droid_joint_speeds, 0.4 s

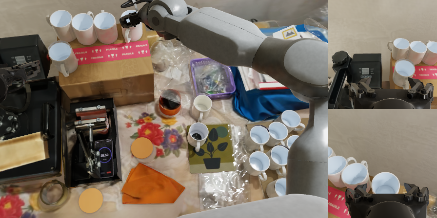R joints 45 72 -86 63 129 -28 21, 799 2 387, 69 28 -67, 37 -93 -1, 89. L joints 97 25 -70 -107 -127 32 -33, 604 332 463, 77 -4 -64, -6 -100 0, 89. Camera 110 17 1087, 42 -7 -91, -18 -98 0

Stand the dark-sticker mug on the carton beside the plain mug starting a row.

[0.02, 0.01, -0.03, 0.00, 0.02, 0.01, -0.01, 0.00, 0.00, 0.00, 0.00, 0.00, 0.00, 0.00, 0.00, 0.00]
